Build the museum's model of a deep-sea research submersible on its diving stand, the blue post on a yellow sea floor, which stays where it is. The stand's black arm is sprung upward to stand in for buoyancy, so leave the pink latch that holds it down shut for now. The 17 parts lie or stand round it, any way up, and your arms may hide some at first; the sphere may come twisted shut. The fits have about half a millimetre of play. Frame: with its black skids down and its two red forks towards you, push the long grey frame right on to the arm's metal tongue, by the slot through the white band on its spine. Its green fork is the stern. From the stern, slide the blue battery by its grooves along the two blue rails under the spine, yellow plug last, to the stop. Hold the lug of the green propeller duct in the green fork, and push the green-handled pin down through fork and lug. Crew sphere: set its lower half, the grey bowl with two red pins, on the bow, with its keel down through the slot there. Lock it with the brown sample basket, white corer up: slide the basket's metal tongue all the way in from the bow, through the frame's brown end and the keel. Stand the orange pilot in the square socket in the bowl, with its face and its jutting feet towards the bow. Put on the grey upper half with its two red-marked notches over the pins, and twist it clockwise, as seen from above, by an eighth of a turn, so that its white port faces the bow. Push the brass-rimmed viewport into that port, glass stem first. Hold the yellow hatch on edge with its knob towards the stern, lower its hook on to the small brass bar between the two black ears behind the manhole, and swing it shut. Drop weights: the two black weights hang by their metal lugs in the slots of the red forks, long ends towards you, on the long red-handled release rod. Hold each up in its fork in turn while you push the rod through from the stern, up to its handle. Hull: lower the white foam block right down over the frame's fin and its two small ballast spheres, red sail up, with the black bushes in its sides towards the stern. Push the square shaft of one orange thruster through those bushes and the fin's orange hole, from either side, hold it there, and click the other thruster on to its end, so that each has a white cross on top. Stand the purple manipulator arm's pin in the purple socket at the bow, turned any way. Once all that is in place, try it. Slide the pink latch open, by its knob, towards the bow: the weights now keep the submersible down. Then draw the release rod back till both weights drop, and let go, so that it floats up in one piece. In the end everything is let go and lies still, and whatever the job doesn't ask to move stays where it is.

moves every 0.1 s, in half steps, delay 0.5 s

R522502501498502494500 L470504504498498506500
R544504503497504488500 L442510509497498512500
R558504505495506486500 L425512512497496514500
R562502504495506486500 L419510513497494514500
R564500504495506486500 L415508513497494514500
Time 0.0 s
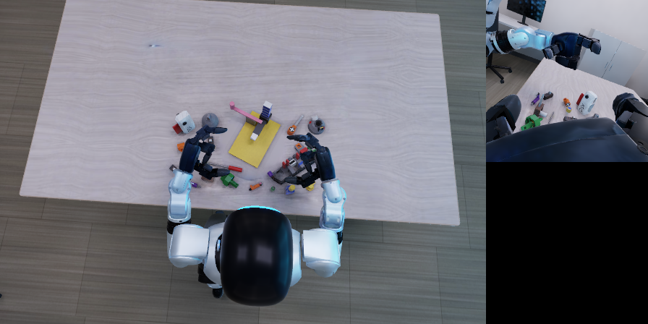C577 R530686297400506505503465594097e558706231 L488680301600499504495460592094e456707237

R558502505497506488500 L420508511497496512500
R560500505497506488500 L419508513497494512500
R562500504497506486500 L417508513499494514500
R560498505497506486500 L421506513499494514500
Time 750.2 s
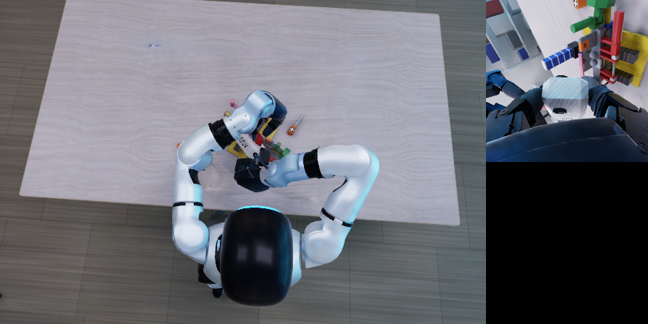C577 R511701302512549587457581460044e557641284 L514687315462579452570558540036e473661293

L506508506506502504500
L506502506
L504498506
L504498506
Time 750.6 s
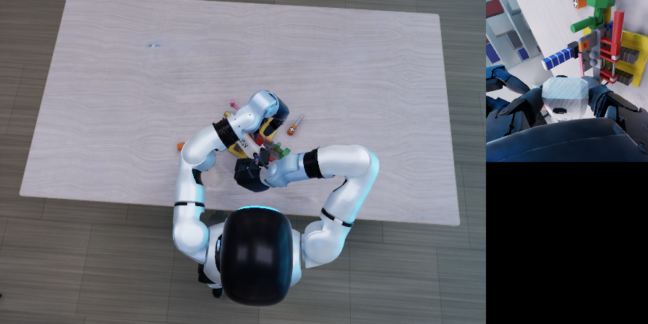C577 R511701302512549587457581460044e557641284 L515689316459578454569560540036e475661293

L504498506
L504496506
L504496506
L504496504
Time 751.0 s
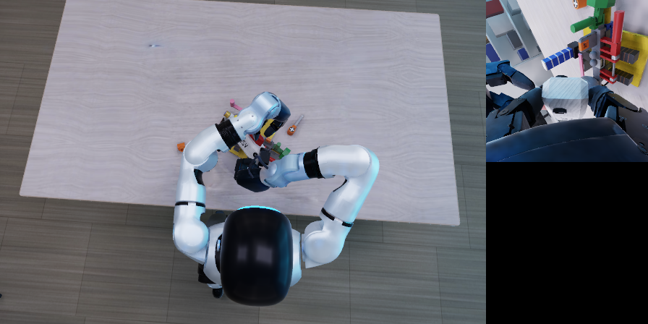C577 R511701302512549587457581460044e557641284 L515690316457578455569561539036e476662293

L504496504
L506496504
L504496504
L504496506
L504496504
L504496504
L504496504
L504496504
L504496506
L504496504
L504496504
L504496502
L504496502
L504496502
L504496502
L504496502
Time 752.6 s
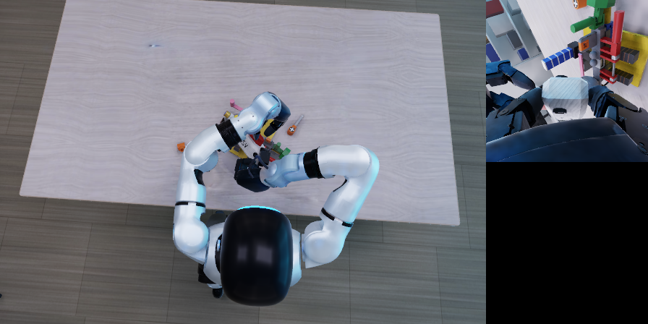C577 R511701302512549587457581460044e557641284 L515690316457578455569561540036e477662293

L504496502
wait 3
L496506498
L492512494
L490516493
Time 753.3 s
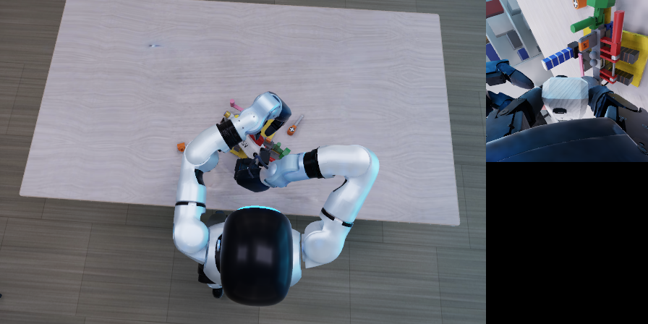C577 R511701302512549587457581460044e557641284 L516690316456579456569560540036e477662293

L490516493
L492516492
L492514492
L492512494
L494512494
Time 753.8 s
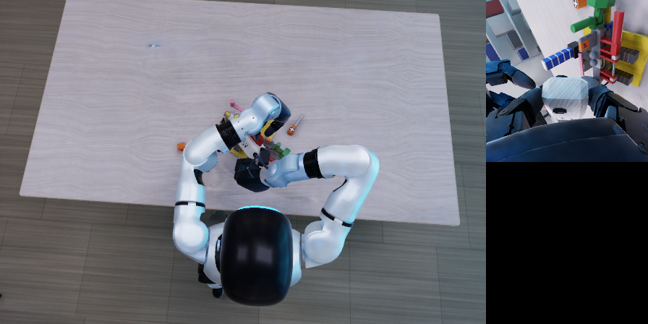C577 R511701302512549587457581460044e557641284 L515691316457579456569560541036e476663293

L494510496
L496508498
L496504498
L498504498
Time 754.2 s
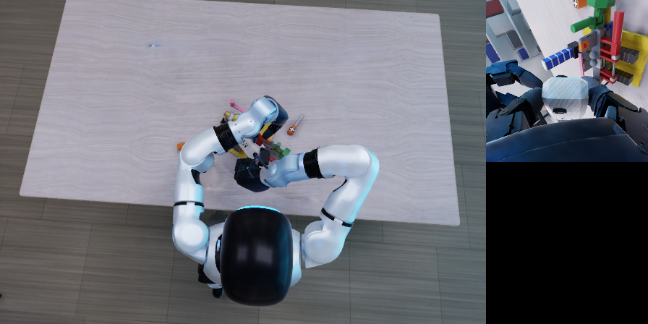C577 R511701302512549587457581460044e557641284 L514693315457579457569560541036e474664293

L498504498
L496504500
L496504500
L496504500
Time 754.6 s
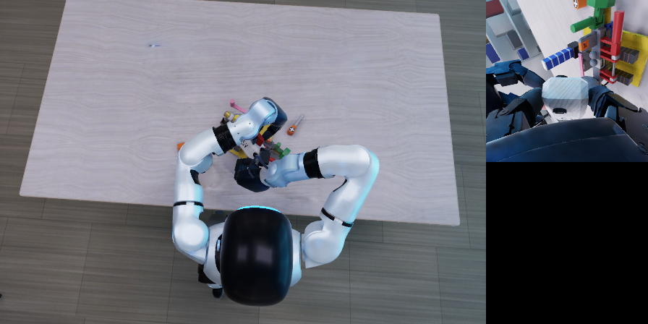C577 R511701302512549587457581460044e557641284 L514694314457579457569560541036e473665293

L496504500
L496504500
L498504498
hold
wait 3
